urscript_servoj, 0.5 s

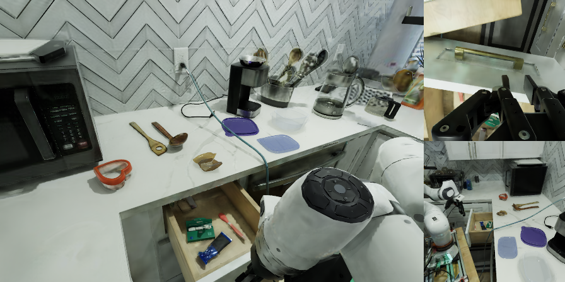R joints 14 -34 58 -167 25 144 58, 189 279 -26, 18 -9 -98, 22 97 -5, 26. Camera 137 527 468, 52 -67 -54, -77 -64 5
servoj([0.2405, -0.5895, 1.0154, -2.9060, 0.4448, 2.5219, 1.0051])
rq_move(181)

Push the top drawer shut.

servoj([-0.1008, -0.3680, 1.3395, -2.9109, 0.3582, 2.8051, 1.1069])
rq_move(180)
